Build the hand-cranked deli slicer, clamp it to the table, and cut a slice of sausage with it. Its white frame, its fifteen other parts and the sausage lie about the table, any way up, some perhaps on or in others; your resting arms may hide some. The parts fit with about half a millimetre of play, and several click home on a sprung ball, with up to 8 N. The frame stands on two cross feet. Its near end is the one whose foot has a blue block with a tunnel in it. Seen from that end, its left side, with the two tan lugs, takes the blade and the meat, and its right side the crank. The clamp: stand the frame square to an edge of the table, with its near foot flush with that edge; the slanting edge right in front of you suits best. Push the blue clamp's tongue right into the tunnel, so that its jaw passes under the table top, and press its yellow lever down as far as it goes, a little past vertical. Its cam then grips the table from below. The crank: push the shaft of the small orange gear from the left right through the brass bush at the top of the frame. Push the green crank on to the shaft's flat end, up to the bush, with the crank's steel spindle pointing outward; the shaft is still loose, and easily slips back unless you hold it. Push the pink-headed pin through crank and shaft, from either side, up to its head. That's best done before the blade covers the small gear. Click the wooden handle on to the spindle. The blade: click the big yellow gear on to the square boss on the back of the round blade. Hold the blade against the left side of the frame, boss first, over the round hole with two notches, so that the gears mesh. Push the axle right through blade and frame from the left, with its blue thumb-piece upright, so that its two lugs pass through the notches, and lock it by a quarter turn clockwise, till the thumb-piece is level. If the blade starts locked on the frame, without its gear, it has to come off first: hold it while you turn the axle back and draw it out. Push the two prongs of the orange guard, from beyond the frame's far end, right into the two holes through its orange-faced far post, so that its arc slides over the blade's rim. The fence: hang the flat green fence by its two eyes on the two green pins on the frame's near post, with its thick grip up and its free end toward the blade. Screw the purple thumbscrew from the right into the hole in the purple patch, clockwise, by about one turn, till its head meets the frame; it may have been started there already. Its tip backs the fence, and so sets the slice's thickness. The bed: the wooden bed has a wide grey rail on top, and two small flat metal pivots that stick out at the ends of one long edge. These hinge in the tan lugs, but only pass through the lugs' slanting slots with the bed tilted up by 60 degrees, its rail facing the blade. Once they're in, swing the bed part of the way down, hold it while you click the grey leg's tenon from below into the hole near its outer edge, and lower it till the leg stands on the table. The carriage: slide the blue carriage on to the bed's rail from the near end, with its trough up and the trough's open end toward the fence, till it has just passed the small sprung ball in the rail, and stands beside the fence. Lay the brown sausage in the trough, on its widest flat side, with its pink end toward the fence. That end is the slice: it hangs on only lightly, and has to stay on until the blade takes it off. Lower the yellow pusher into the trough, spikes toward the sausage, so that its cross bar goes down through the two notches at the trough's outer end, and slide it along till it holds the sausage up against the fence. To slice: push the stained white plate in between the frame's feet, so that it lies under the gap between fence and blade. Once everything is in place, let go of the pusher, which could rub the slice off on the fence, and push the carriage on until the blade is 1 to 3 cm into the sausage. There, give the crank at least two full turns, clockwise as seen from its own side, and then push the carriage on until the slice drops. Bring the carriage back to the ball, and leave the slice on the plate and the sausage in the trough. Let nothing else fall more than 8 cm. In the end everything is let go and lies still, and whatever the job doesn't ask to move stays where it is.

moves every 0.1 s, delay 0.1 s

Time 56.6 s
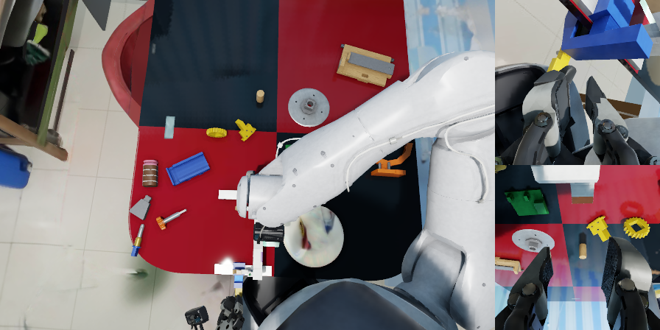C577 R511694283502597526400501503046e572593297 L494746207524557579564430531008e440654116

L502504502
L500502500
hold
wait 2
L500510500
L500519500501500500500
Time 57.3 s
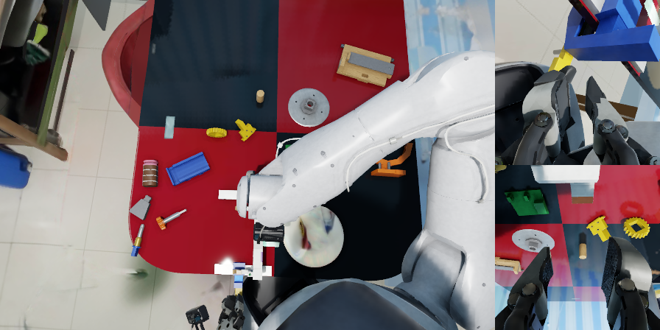C577 R511694283502597526400501503046e572593297 L495748208524556579562429532008e441656116

L500521500503498500500
L501519498503497500500
L503518498503497499500
L502518499504497499500
L502518501504497500500
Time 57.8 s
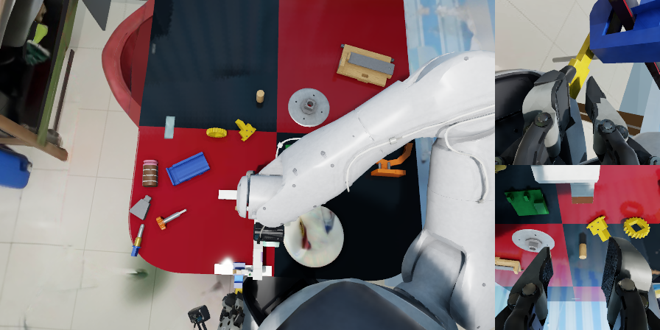C577 R511694283502597526400501503046e572593297 L494757208520550584560426530008e446664118

L502519501504497500500
L502517503504497499500
L502517504504497499500
L502516507505497499500
L502516508504497499500
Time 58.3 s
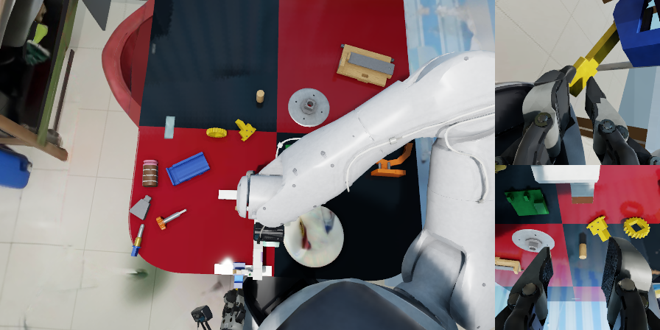C577 R511694283502597526400501503046e572593297 L495765211516543589557422527008e452672122

L501515509504496500500
L501514511505496500500e520517508
L501513512505497499500
L500512512504496499500
L500511514504496500500
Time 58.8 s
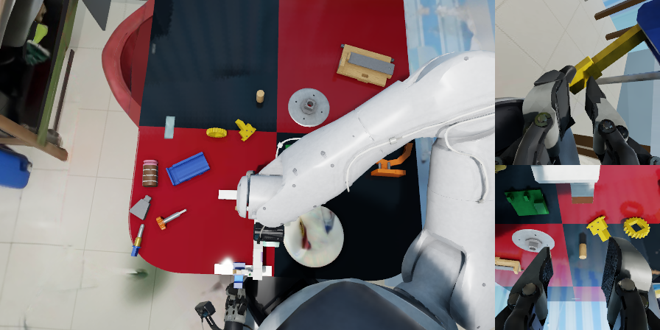C577 R511694283502597526400501503046e572593297 L495772216510535593554419524008e460680127

L501509515505497500500
L500505510503498500500
L500504510503498500500
L500503512504498500500
L500503513503498500500
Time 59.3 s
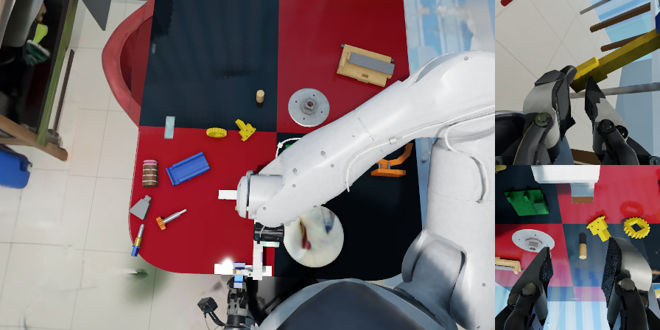C577 R511694283502597526400501503046e572593297 L495775220506529596552418521007e466685132

L500501511
L500500510502499500500
L499500511503498500500
L499500512503498500500
L500500512
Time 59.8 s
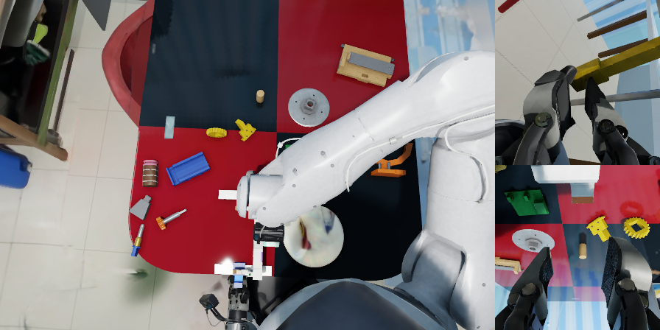C577 R511694283502597526400501503046e572593297 L495776224504526596551417520007e470688135

L500499509
L499498506
L499498505
L499498505
L499498505
L499498505
L500498505
L500498504
L500498503
L500498506
L500498508
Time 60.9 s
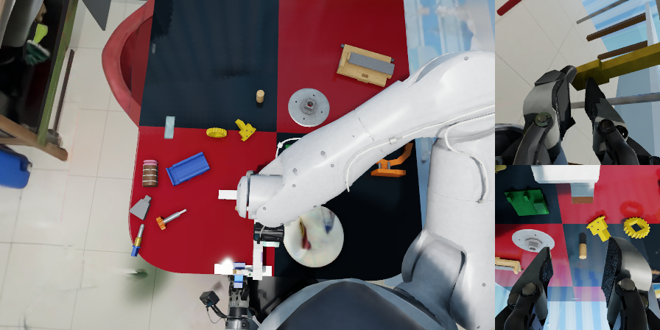C577 R511694283502597526400501503046e572593297 L495776225504526597552417520007e471689137

L500498510
L500498510
L500498510
L500498510
L500498509
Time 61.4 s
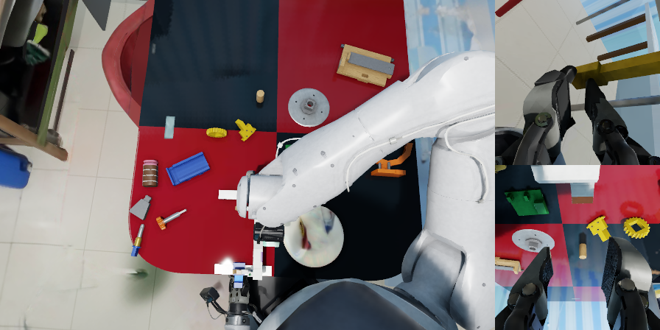C577 R511694283502597526400501503046e572593297 L495776229503526597552417520007e471689138

L500498509
L500499509
L500498509
L500498508
L500496510
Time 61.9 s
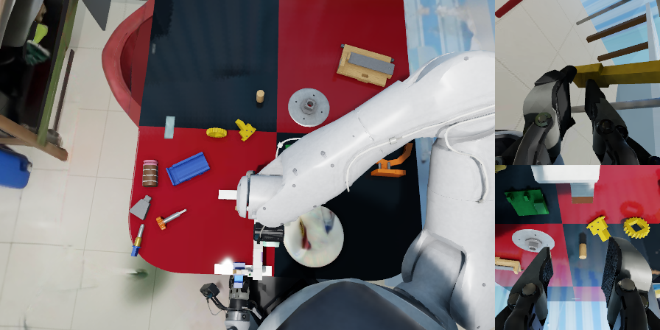C577 R511694283502597526400501503046e572593297 L495777231504526596552417521007e471689139

L500496509
L500495508
L500495507
L500495507
L500495507
L500495507
L500495507
L500495507
R503502503500507501500 L492493495
R506504505500514502500 L483491483
R505504506500511501500 L484494482
